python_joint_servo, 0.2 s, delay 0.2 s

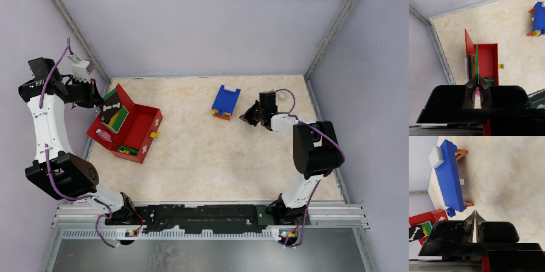R joints 9 104 59 2 -11 52, 443 -176 56, 67 30 -68, -37 -66 -65, 0. L joints 23 93 102 -61 31 29, 382 394 267, 67 -27 -69, -31 -95 8, 4. Camera -107 -19 862, 48 3 -88, 0 -100 -3
right.servo_j([0.150, 1.820, 1.026, 0.043, -0.196, 0.906])
right.gripper.move(0.000)
left.servo_j([0.409, 1.629, 1.773, -1.067, 0.546, 0.514])
left.gripper.move(0.004)

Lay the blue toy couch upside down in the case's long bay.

right.servo_j([-0.124, 2.133, 1.041, 0.650, -0.880, 1.179])
left.servo_j([0.407, 1.629, 1.773, -1.067, 0.546, 0.514])
left.gripper.move(0.000)
